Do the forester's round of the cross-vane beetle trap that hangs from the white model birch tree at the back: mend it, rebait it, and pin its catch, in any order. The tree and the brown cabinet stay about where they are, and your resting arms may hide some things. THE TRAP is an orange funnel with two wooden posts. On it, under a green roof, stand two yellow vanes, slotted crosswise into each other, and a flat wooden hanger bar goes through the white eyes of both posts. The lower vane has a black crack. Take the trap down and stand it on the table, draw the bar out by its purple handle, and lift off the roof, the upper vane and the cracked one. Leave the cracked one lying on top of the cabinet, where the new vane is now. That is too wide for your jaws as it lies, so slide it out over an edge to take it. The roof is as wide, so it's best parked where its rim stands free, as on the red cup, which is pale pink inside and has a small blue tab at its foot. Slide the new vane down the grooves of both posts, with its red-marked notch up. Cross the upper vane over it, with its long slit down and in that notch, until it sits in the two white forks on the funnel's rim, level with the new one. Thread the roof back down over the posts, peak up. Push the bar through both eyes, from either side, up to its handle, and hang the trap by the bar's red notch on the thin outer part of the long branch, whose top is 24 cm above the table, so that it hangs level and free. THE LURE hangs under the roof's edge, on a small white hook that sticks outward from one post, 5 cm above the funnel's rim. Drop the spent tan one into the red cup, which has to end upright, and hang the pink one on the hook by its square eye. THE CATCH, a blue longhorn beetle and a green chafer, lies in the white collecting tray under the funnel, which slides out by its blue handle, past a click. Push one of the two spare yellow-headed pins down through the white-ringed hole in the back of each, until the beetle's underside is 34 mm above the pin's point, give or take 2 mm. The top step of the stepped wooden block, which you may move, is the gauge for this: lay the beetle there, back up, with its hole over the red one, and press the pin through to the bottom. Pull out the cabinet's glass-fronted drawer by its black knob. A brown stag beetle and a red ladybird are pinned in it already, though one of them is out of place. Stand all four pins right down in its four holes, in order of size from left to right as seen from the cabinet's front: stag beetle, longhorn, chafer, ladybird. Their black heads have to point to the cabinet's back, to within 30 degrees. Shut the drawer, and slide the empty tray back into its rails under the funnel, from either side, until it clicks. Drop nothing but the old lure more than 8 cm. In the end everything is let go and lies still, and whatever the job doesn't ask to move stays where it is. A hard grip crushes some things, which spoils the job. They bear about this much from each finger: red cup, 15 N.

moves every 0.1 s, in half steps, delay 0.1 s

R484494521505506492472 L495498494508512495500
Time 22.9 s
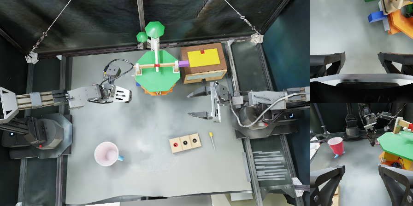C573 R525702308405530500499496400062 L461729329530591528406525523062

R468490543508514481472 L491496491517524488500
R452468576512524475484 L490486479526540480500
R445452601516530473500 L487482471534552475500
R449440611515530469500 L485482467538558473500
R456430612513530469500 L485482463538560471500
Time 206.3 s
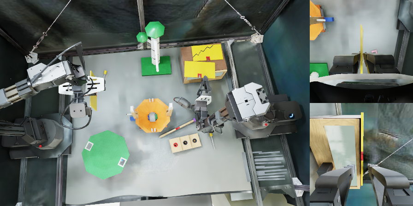C573 R552727351506500600501600500023 L435694318498600500600502507003

R505494516
R503496516
R505498516
R503496510
R503496506
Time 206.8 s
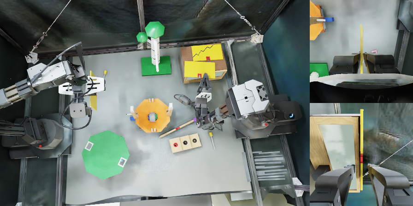C573 R552727354506500600500600500023 L435694318498600500600502507003

R504496504
R504496502
R502496502
hold
R502496502
R504496502
R502496500
R502496502
R504496502
R504496502
hold
R504496502
hold
R502496500
R502496500
R502496500
R502496502
R504496502
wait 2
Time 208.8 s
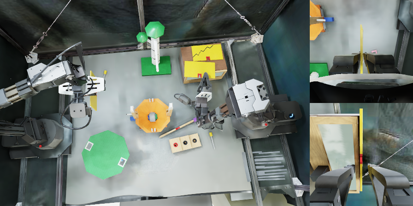C573 R553727355505500600500600500023 L435694318498600500600502507003

hold
R502498500500500500476
R500498500500498500476
R500500500500500500489
hold
hold
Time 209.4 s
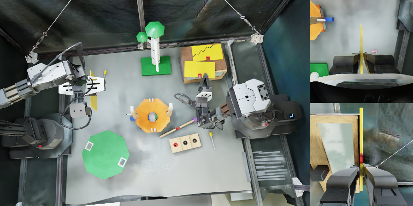C573 R553727355505500600500600500004 L435694318498600500600502507003

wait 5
R503484492
R505466484
R502456480496504500496
R502456480490508501496
R501464486482516504496
R495472490475522508496
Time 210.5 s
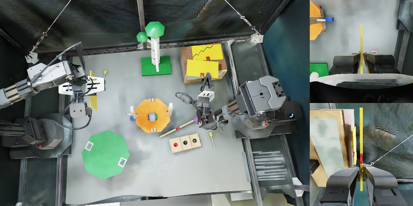C573 R555719352512504599501600496004 L435694318498600500600502507003

R487476493469524511496
R483478493465526511496
R475476488463522511496
R466472483461520513496
R458468476459516512496
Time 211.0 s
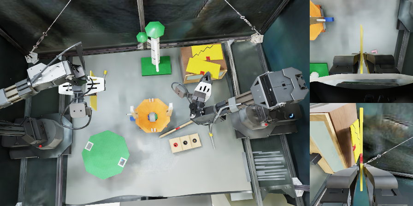C573 R552714349529530591494595471004 L435694318498600500600502507003

R451464472457514512496
R445460469457508512496
R441456465457506514496
R436452461457500512496
R432450460457498512496
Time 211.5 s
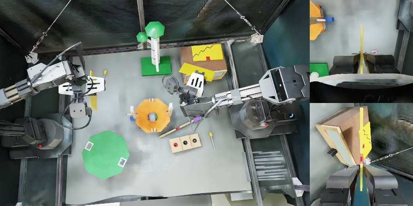C573 R543707342534558574487581442004 L435694318498600500600502507003

R430450458457494514496
R426452458459492514496
R447466472473494510496
R445468471473492510496
R437464465469490511496
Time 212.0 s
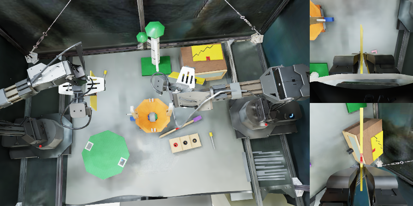C573 R531700333529578556486561422004 L435694318498600500600502507003

R445468471475492510496
R443468469475490510496
R437464463469488513496
R443468471475490512496
R443464469475488514496
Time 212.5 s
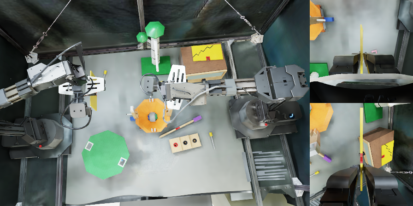C573 R522694326523588541488544411004 L435694318498600500600502507003

R436460461471486515496
R445464469475488514496
R445460465473486516496
R436452457468484519496
R434446454466480521496
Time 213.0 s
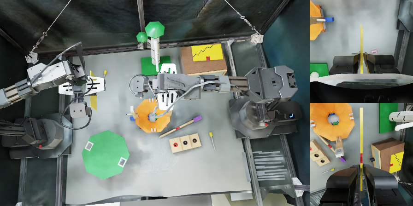C573 R511688318514596523493525403004 L435694318498600500600502507003

R438444453468478521496
R448452460472480521496
R459460467475482518496
R470480479485486515496
R479498488491490513496
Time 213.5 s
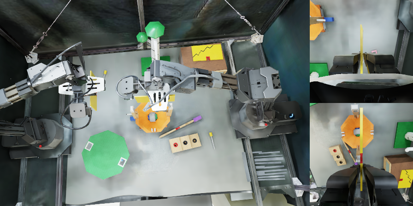C573 R501680309503600502504502400004 L435694318498600500600502507003

R483502491495494510496
R490504497497496508496
R494502497497496508496
R496502500499496508496
R496496498499496510496
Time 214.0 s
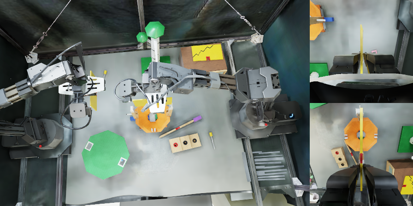C573 R500685308502600500505500400004 L435694318498600500600502507003

R496488500499496510496
R496484500499496510496
R496480500499496510496
R496478498499496510496
R496478498499496510496
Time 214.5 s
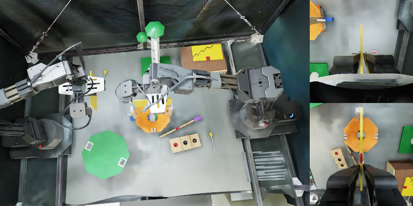C573 R500686309502600500505500400004 L435694318498600500600502507003

R498478498499496510496
R496480498499496508496
R496480498499496508496
R496480498501498510496
R494480499499498510496
R494480499499496510496
R496480498499496508496
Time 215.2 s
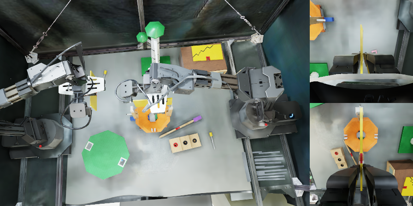C573 R500686309502600500505500400004 L435694318498600500600502507003

R496478498501498508496
R496480498501498508496
R494480499499496510496
R492480499499496510496
R494480499499496510496
R494480499499496510496
R494480499499496510496
R494480499499496510496
R494480499499498510496
R496480498499498508496
R496480498499496508496
R496480498499496508496
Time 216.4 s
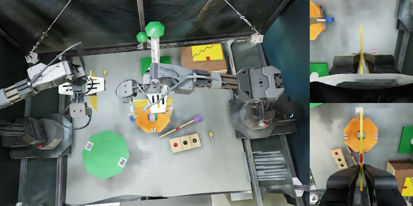C573 R500686309502600500505500400004 L435694318498600500600502507003

R494480499501498510496
R494480499499498510496
R488480497499496512496
R482478496499494516496
R484478495499494514496
R488478495499494512496
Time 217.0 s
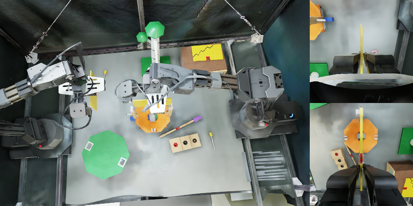C573 R499686309500600500506500400004 L435694318498600500600502507003

R490478495499496512496
R490478495499496512496
R492478497499496510496
R494478497499496510496
R494478495499496510496
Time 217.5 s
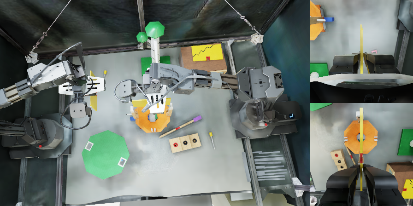C573 R498686308499600500506500400004 L435694318498600500600502507003

R494478495499494510496
R494478495499496510496
R494478495499496510496
R494478495499496510496
R494478495499496510496
R494478495499496510496
R494478495499496510496
R494478495499496510496
R496480496501496508496
R496480498501496508496
R496482498501496508496
R496480498499498508496
R494482499501498508496
